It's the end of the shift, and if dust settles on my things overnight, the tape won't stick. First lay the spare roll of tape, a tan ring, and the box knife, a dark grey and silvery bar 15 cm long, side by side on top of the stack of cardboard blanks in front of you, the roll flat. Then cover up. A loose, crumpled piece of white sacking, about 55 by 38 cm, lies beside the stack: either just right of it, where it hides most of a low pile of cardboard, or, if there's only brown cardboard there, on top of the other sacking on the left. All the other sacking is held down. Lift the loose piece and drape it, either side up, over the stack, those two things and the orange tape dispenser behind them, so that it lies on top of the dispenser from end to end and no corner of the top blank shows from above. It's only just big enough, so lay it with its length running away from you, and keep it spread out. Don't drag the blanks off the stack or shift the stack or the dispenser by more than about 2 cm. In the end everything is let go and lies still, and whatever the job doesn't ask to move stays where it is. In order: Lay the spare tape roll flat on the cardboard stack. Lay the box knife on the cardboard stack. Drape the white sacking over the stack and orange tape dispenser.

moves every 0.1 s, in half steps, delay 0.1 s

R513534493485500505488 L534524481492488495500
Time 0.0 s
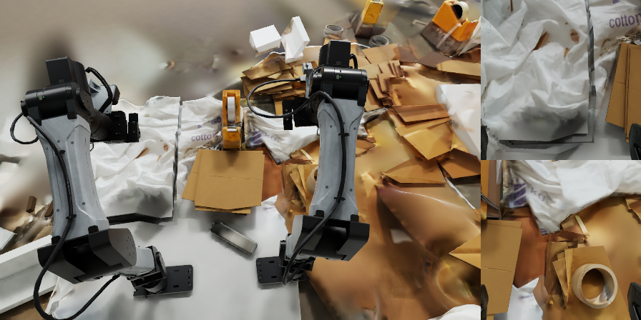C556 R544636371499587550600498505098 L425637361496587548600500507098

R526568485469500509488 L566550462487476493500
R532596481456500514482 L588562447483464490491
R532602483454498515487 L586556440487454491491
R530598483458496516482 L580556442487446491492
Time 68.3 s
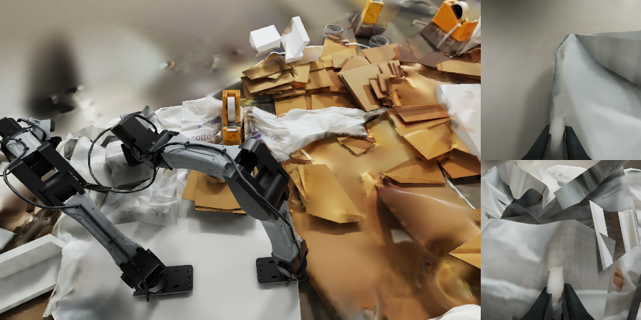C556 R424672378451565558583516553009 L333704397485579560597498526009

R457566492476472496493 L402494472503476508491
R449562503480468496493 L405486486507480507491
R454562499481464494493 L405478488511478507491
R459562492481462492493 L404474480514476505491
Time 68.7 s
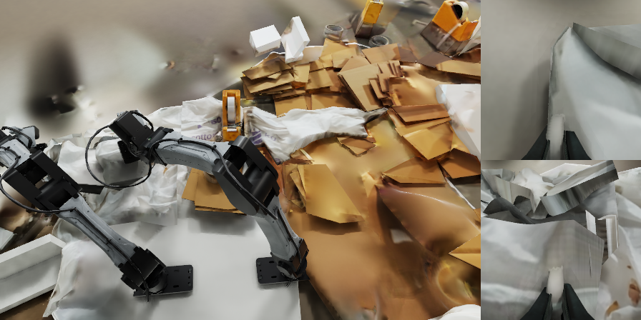C556 R418674383447566554581519556009 L324706396481579558594499533009

R474550481483466492493 L426456476514480505491
R487534473484470494493 L448438479511486507491
R501520466486476495493 L470418483513490509491
R510506465488480497493 L479396488515492514491
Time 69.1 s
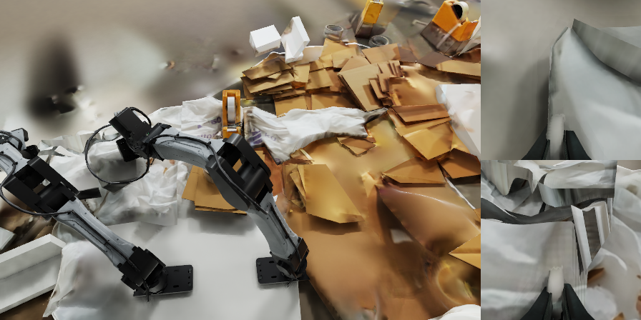C556 R416677383445568548577519561009 L319706393479579557592496539009

R518496466490482497493 L485382486515494514491
R522488464490482499493 L487370487515496516491
R522486462490482501493 L489372487515496516491
R518496466490484499493 L485394490515496516491
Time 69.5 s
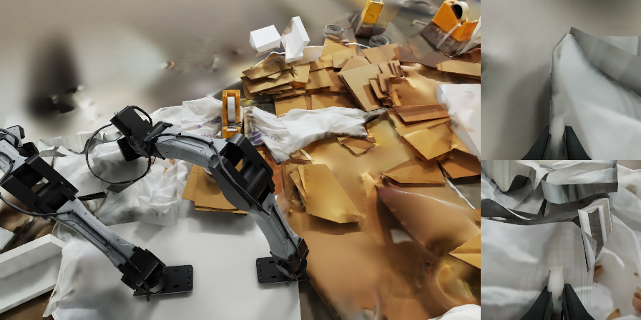C556 R417674383444568548576519562009 L321698392478578558591496540009

R517504468488484497493 L485406490515496514491
R519510468488484497493 L485412490513498513492
R519506468490486497493 L485406492515498514492
R517500468490486499493 L484402494515498514492
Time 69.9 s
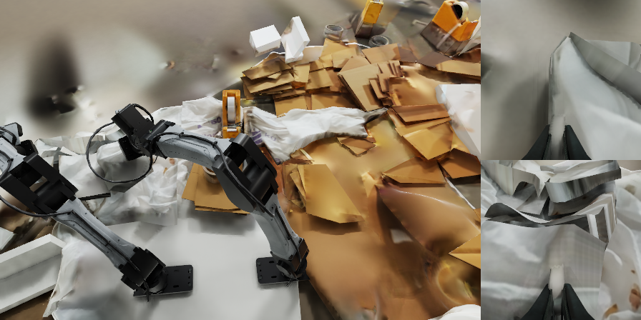C556 R419673382444569547576519562009 L322696391478578558591496541009

R515498469490486499493 L485400492515498514492
R517502468490486499493 L485400492515498516492
R517504468490486497493 L484398494517498516492
R515506469490486497493 L482402494515498516492
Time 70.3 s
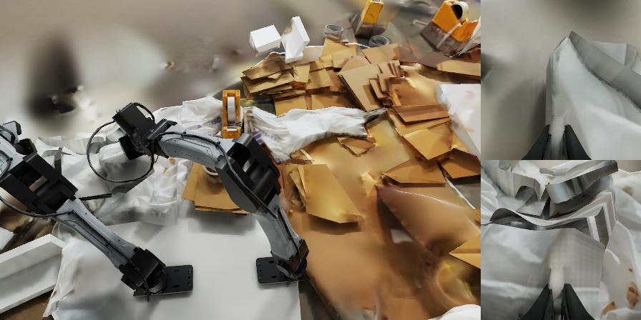C556 R420671381444568547576519562009 L323694391478578558591496540009

R513506471490486499493 L480408496515498516492
R511508473490486499493 L480414496515496514492
R511508473490486499493 L478416496515496516492
R511508473490486499493 L478414496515498516492
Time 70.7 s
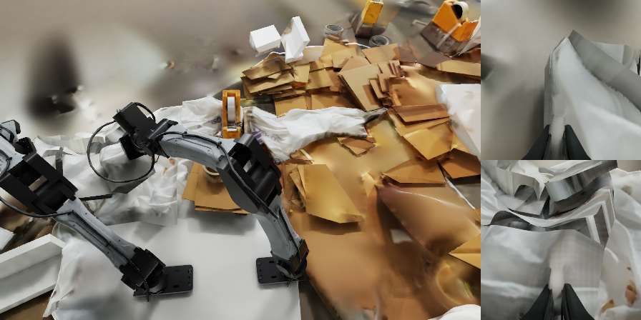C556 R420671381444568547576519562009 L323693390478578559591495541009

R511508473490486499493 L480416496515498516492
R507506475492486499493 L480424496513498513492
R500500482494490501493 L482446496509498511492
R499498490496494502493 L486474497506498505492
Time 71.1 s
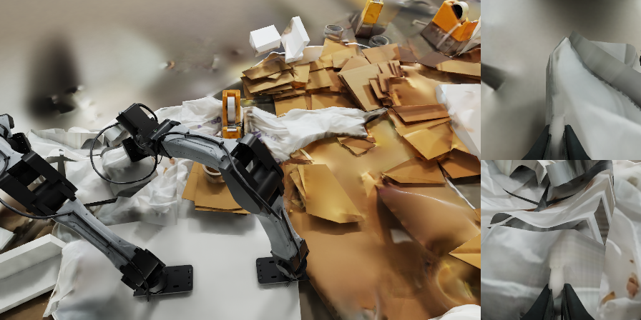C556 R421672378443570542573520565009 L322683390474574562591498541009

R500500496 L490492501
L494494503
L494498503
L496502502
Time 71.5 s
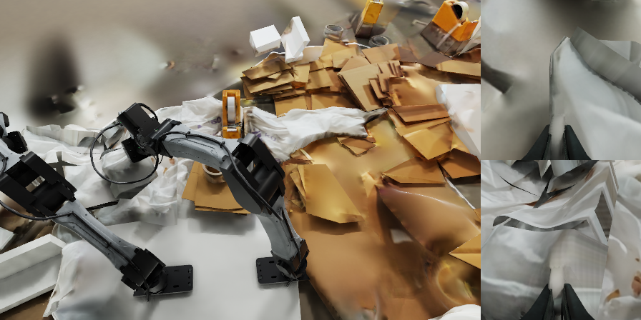C556 R421672378441570540572522566009 L321682390473572563591499541009

L498506502
L498510500
L498510500
L500512500
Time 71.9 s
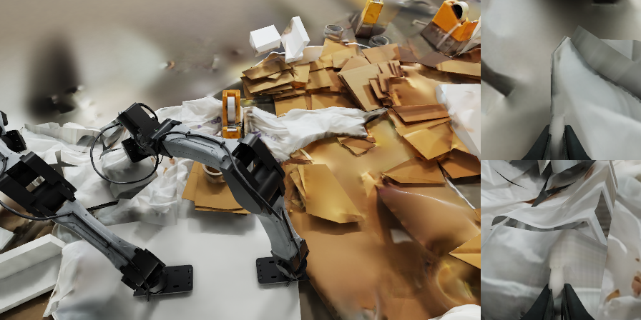C556 R421672378441570540572522566009 L320681390472572564591499541009

L500512500
L500512498
R506528499 L500540496492500495492
R512556499498500498493 L501566494487500493492
R514578499494500495493 L501592490481500492492
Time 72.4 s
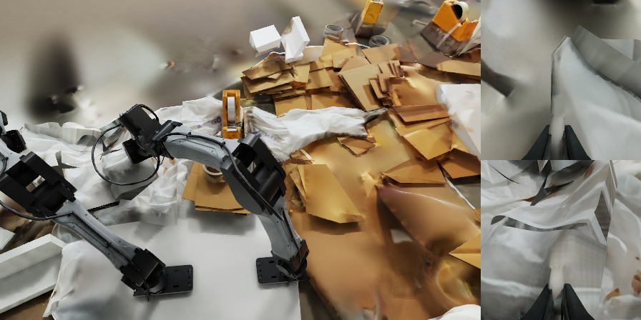C556 R423676377442570540572522566009 L320682390473572563591499541009

R516586500494500495493 L501608488477502490492
R512588499494498495493 L501610486473502491492
R512596497492498495493 L501608486473504493492
R506588497492498495493 L501592490478504496492
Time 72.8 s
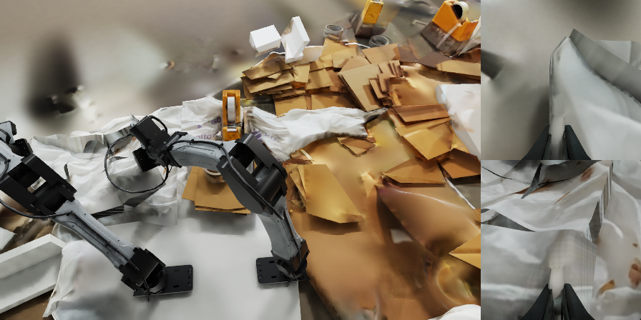C556 R426686378442571541573522565009 L320696389478580556591496542009

R505590494493496493493 L503578492482504498492
R501588492493496493493 L507566495486504501492
R499590492491496491493 L506562497490504501492
R501578492491496491493 L507558495490504499514
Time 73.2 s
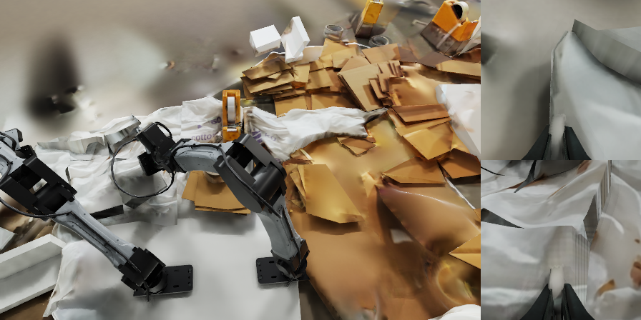C556 R426691378441570541573523565009 L319702388477581554591498542009

R501566490491496491493 L507554489488504497510
R501560490493496491493 L503550488488504497518
R499552494493496491493 L497548486488504497510
R499552494493496491493 L497542486490504497508
